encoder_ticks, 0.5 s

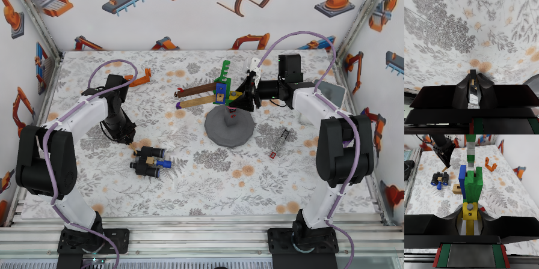R joints 8 104 73 -12 -66 -40, 405 -110 164, 18 94 -30, 98 -19 0, 34. L joints -11 97 67 -48 -8 -46, 316 236 62, 22 7 -97, 59 -80 7, 13. Camera -177 -3 948, 50 -1 -87, 0 -100 1
2139,3231,2873,1912,1302,1593,34,1920,3156,2807,1507,1955,1523,13

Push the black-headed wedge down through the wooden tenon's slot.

2139,3231,2873,1912,1302,1593,0,1820,2855,2620,1644,1848,1672,0
